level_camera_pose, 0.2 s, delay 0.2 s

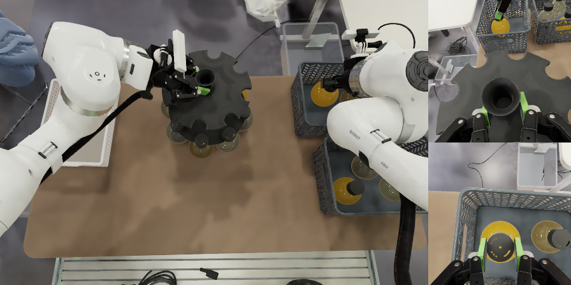R 349 698 421, -3 88 47, 100 -1 8, 41. L -28 613 370, 81 58 9, 9 2 -100, 38. Camera 862, 0 95 32, 100 0 0
R587675355497588547600499508041 L493653342581558509509502400038

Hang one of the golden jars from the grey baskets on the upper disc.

R585660354496588547599500510031 L493653342581558509509502400023
